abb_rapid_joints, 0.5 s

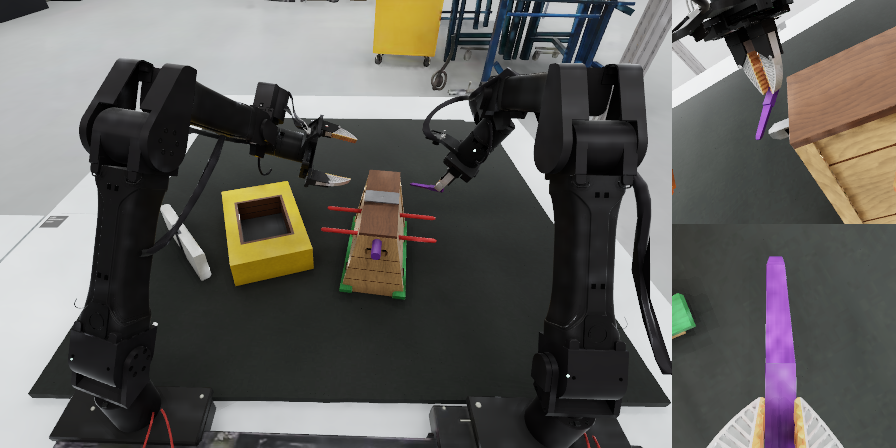R joints 1 129 108 -57 -23 -58, 481 -216 99, 18 40 -90, 87 -49 -4, 11. L joints -16 124 90 -8 68 70, 443 -3 182, 0 -97 -26, -87 12 -48, 90. Camera -208 -4 563, 76 3 -65, 4 -100 0
T_ROB_R: MoveAbsJ [1.4,128.6,107.9,-57.4,-23.4,-57.6], vmax, fine, tool0;
T_ROB_R: g_MoveTo 10.9;
T_ROB_L: MoveAbsJ [-16.1,124.2,90.1,-7.7,68.3,70.3], vmax, fine, tool0;
T_ROB_L: g_MoveTo 89.6;

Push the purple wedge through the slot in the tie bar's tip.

T_ROB_R: MoveAbsJ [2.5,128.1,117.4,-73.9,-30.2,-80.1], vmax, fine, tool0;
T_ROB_R: g_MoveTo 0.0;
T_ROB_L: MoveAbsJ [-16.1,124.5,90.1,-8.0,68.4,70.5], vmax, fine, tool0;
T_ROB_L: g_MoveTo 90.4;
